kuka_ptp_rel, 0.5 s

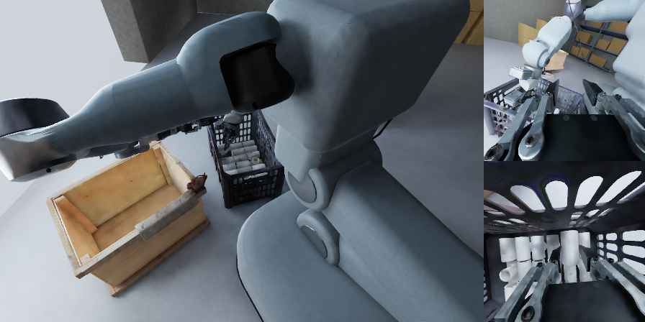R joints 7 78 -92 67 70 -30 -9, 459 48 96, 9 30 -95, 96 -27 0, 34. L joints 8 -23 66 -82 -79 -20 77, 329 145 394, -13 -99 -8, -93 9 35, 48. Camera -273 395 906, 56 -34 -75, -52 -85 -1

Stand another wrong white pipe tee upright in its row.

R: PTP_REL {A1 0.62, A2 0.28, A3 -1.33, A4 0.27, A5 1.36, A6 0.77, A7 0.45}
R: GRIP(21.7)
L: GRIP(47.5)
